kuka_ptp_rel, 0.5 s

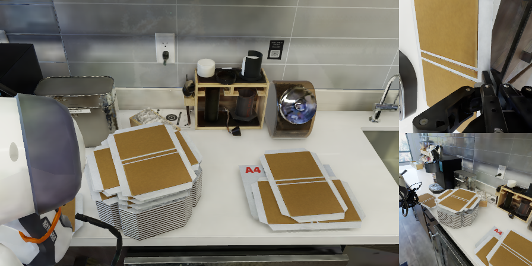R joints -92 8 121 -159 -142 158 57, 363 226 24, 64 20 -74, -71 -22 -67, 5. Camera -106 -212 777, 79 1 -62, 3 -100 2

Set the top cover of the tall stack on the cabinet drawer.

PTP_REL {A1 -0.47, A2 0.70, A3 0.25, A4 -0.31, A5 0.20, A6 -0.21, A7 -0.84}
GRIP(44.6)
